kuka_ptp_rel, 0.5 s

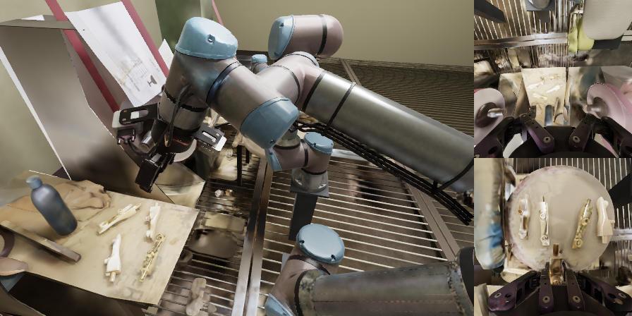R joints 24 -84 119 -124 -90 -66, 309 -598 97, 0 0 -100, -1 100 0, 28. L joints 71 -126 111 -102 -81 -14, 376 290 416, 47 1 -88, 2 100 2, 88. Camera 112 627 768, 20 -76 -62, -97 -24 -1

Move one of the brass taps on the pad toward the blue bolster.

R: PTP_REL {A1 0.06, A2 4.35, A3 3.11, A4 -7.44, A5 -0.01, A6 0.05}
R: GRIP(0.0)
